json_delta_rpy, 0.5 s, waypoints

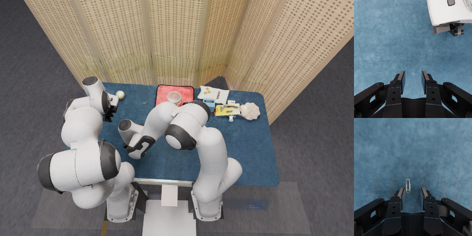R 274 196 30, 0 -1 -100, 16 -99 1, 27. L 393 325 232, 0 -1 -100, -100 6 0, 28. Camera -196 -44 1231, 51 -2 -86, -1 -100 2

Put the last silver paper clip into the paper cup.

{"right": {"position": {"x": 4.2, "y": 9.3, "z": -11.8}, "rotation": {"roll": 0.4, "pitch": -0.2, "yaw": -0.4}}, "left": {"position": {"x": 0.1, "y": 0.0, "z": -0.1}}}
